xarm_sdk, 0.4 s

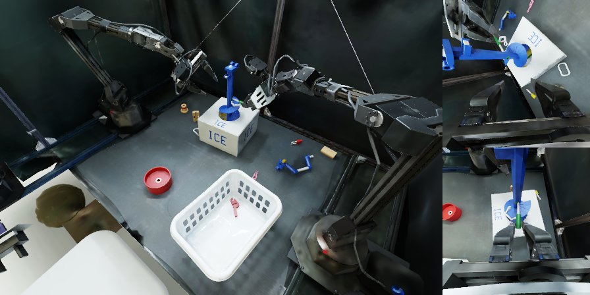R 215 -25 198, 1 74 -67, 100 -1 0, 11. L 205 135 216, 34 -64 -69, -60 41 -68, 61. Camera -345 -354 654, 54 42 -73, 62 -79 0
right.set_servo_cartesian([215.4, -25.5, 198.3, -179.9, -47.9, 89.4])
right.set_gripper_position(154)
left.set_servo_cartesian([204.8, 135.4, 215.6, -135.2, -14.0, -138.2])
left.set_gripper_position(844)

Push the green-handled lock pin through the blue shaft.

right.set_servo_cartesian([213.3, -21.2, 195.0, -179.5, -47.7, 89.2])
right.set_gripper_position(0)
left.set_servo_cartesian([204.8, 135.3, 215.5, -135.2, -14.0, -138.1])
left.set_gripper_position(843)
